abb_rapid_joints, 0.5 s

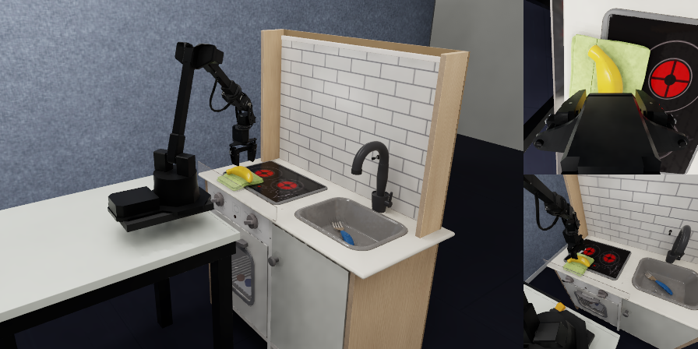R joints 29 20 19 4 51 -74, 286 165 75, -1 0 -100, 99 17 -1, 55. Camera -399 -985 563, 51 78 -37, 84 -54 0
MoveAbsJ [29.0,20.0,19.2,3.6,51.1,-73.5], vmax, fine, tool0;
g_MoveTo 54.7;

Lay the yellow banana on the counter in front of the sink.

MoveAbsJ [29.2,23.9,20.4,4.1,45.8,-73.9], vmax, fine, tool0;
g_MoveTo 56.0;
